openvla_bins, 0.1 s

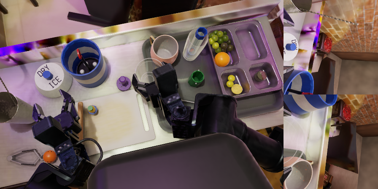R 21 -72 699, -35 -67 66, 92 -39 9, 85. L -254 16 643, -50 -73 46, 85 -51 12, 69. Camera 821, 0 -22 -98

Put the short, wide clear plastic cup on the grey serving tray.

128 128 128 128 128 128 164 128 128 128 128 128 128 167
